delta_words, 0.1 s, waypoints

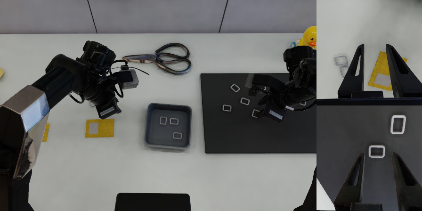R 280 808 369, -32 94 11, 36 1 93, 36. L -117 799 376, 33 94 12, 33 0 -94, 30. Camera 855, 0 91 42, 100 0 0

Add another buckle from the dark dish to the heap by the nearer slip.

R right 0 tipaway 0 open 1 L right 88 up 9 near 37 cw 12 tipright 1 open 1
